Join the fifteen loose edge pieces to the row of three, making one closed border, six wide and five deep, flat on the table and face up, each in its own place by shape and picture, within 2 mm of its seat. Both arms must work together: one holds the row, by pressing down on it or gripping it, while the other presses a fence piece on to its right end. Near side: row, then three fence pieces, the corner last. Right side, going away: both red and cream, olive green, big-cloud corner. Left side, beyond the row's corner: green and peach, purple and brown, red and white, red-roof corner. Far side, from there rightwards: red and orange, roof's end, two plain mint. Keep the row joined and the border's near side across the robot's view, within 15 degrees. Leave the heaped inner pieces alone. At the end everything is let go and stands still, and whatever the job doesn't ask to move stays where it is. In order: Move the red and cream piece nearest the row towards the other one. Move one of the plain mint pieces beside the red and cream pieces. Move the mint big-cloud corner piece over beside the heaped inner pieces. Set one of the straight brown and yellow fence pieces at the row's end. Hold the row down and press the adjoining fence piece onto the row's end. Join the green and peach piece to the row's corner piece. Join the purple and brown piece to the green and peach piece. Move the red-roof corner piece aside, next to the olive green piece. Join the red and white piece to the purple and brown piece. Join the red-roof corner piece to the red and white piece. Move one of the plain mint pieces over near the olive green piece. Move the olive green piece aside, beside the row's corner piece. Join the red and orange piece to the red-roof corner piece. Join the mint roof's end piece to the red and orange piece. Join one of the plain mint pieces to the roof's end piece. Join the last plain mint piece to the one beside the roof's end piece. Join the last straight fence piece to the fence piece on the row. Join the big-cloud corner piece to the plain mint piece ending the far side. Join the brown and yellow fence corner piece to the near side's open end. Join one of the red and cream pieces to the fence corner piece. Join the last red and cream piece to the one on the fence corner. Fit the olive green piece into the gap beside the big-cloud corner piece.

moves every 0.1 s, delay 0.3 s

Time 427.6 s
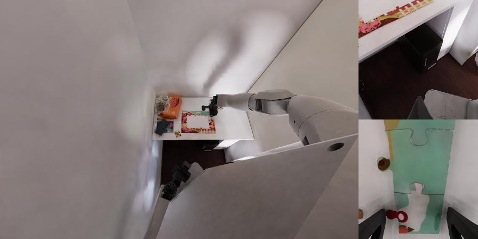C564 R572744380500600498503502600058e608612316 L510701264548562562579501439000e460634129 E462565

hold
hold
R500499500500500500512
R500499500500500500512
R499492499500500500507
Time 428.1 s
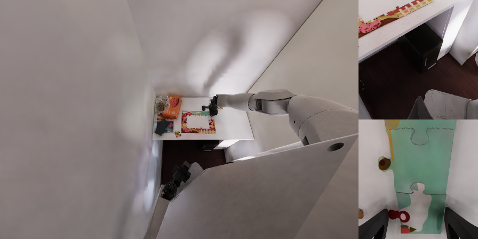C564 R572744380500600498503502600055e609611316 L510701264548562562579501439000e460634129 E462565

R500485499
R502474501
R504466504
R505462505
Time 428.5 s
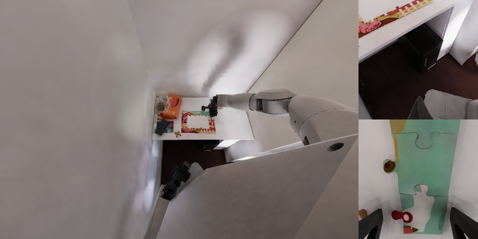C564 R570742379500600498502502600067e611609316 L510701264548562562579501439000e460634129 E462565

R505461504
R504476502
R504492501
R502500500
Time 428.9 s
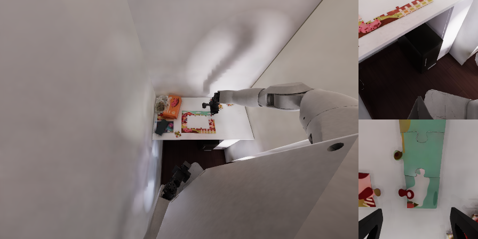C564 R571729380500600499502501600067e619602318 L510701264548562562579501439000e460634129 E462565

R499501498
R499500498
hold
hold
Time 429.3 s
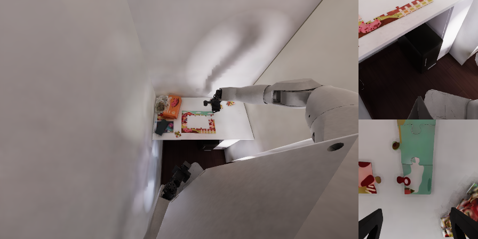C564 R572726381500600499503501600067e622599318 L510701264548562562579501439000e460634129 E462565

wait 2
R500507490500499500509
R500515480500499500509
R500513481499500500505
R500516491
R499517503
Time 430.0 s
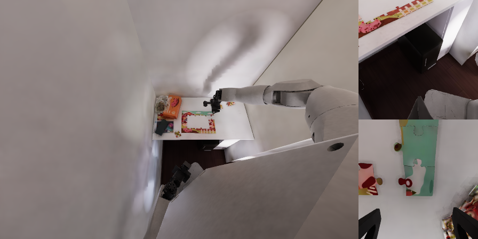C564 R572728379500600500502500600075e621600317 L510701264548562562579501439000e460634129 E462565

R497516507
R494512506
R496508503
R498505505
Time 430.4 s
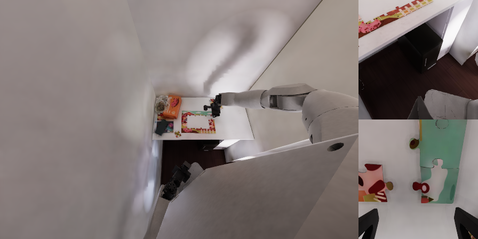C564 R574736376501600498503502600075e619604316 L510701264548562562579501439000e460634129 E462565

R498504506
R499504508501499500500
R497504507
R496505506
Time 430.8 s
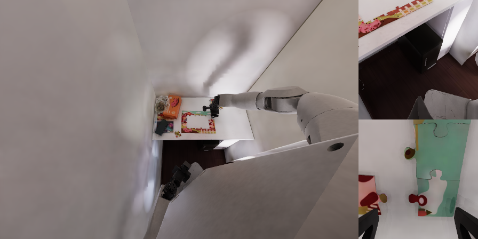C564 R573739377501600498503502600075e616607316 L510701264548562562579501439000e460634129 E462565

R497504506
R498502505
R498499503
R498498502
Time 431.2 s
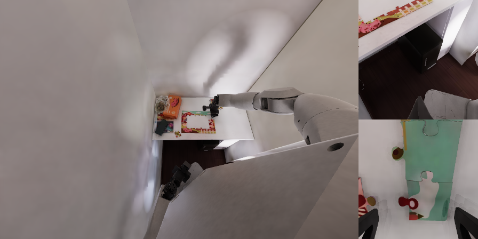C564 R573741379501600498502502600075e613609316 L510701264548562562579501439000e460634129 E462565

R499498502
R499498502
R499499501
R499499501
R500499501
hold
R500501502500500500495
R499504504500500500495
R499505505
R498504502
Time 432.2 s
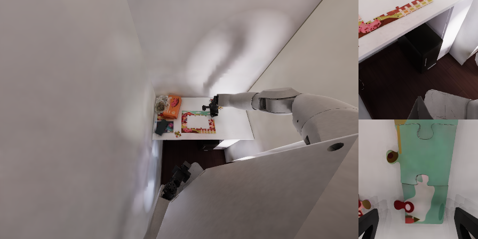C564 R573742380500600499502501600073e611610316 L510701264548562562579501439000e460634129 E462565

R498501500
hold
hold
hold
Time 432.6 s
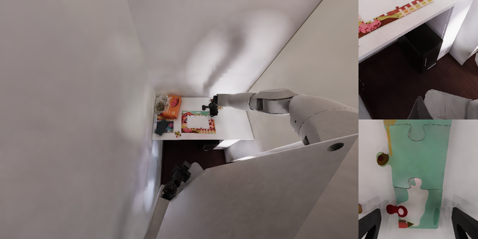C564 R572743381500600499502501600070e609611316 L510701264548562562579501439000e460634129 E462565

R501501500
R501503500
R500503500
R498501499
R498500499
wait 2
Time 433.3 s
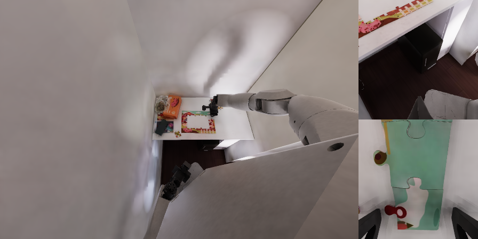C564 R573744381501600499502501600070e608611316 L510701264548562562579501439000e460634129 E462565

R500499500500500500495
R500499500500500500495
R500499500500500500492
R500499500500500500492
R500499500500500500494
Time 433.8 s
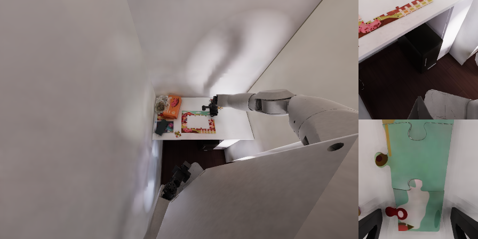C564 R573744381501600499502501600065e608612316 L510701264548562562579501439000e460634129 E462565

hold
hold
hold
R500499500500500500512
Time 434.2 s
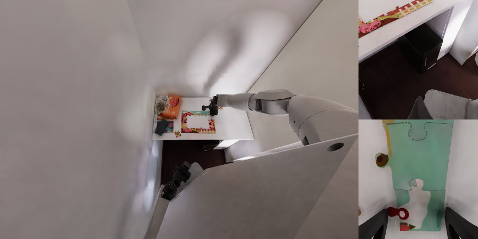C564 R573744381501600499502501600056e608612316 L510701264548562562579501439000e460634129 E462565

R500499500500500500512
R503492503500500500507
R506485506
R507474506
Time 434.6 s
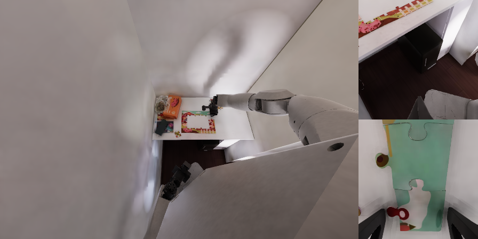C564 R572744381501600499502501600067e609611316 L510701264548562562579501439000e460634129 E462565

R508466506
R506462504
R504462503
R503477501
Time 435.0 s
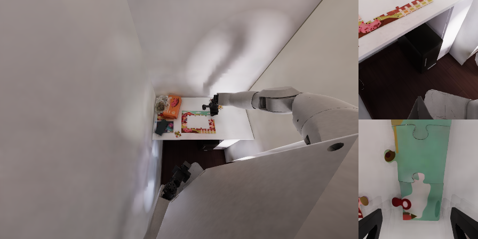C564 R573736381500600498501502600068e614606317 L510701264548562562579501439000e460634129 E462565

R503491501
R503499500
R500501498
R500501498
